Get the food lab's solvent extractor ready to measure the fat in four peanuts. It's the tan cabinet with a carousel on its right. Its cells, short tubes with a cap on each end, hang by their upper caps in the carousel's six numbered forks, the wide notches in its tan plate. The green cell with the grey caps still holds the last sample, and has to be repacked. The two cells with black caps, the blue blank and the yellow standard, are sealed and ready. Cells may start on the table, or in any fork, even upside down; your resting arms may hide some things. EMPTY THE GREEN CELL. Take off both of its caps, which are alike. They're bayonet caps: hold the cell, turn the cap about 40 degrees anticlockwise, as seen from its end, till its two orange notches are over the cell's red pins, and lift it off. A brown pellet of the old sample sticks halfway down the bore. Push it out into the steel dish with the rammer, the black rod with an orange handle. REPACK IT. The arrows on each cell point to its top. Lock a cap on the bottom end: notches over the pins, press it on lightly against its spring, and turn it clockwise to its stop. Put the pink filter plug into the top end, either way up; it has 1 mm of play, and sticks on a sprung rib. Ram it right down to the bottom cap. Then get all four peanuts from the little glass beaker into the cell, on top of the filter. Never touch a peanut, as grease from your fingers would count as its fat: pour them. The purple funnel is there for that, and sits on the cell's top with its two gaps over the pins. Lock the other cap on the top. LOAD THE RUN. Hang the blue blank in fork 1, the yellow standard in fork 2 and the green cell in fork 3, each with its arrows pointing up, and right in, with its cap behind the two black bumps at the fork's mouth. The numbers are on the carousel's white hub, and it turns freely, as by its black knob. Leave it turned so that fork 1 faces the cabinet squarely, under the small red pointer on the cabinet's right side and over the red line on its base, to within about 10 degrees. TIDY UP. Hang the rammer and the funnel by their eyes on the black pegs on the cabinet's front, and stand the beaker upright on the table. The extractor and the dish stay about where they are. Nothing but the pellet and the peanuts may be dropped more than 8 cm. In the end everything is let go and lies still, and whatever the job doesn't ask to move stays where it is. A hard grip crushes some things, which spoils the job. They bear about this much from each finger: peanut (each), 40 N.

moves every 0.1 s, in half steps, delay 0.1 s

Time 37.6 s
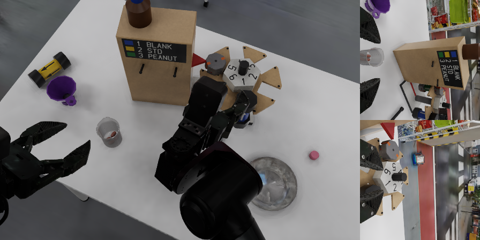C563 R529656353549539578585499448035e542644230 L448659326549550571582501443061e378617205

R504488524504504499500
R503490520503502497500e511484524
R502490516503502497500
R503494512
R503494512502502499500
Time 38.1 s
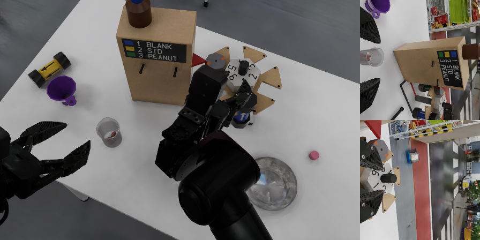C563 R530654357551536578584500446035e543642235 L448659326549550571582501443061e378617205

R502492514504502499500e512486520
R501492512e512484520
R502496508
hold
hold
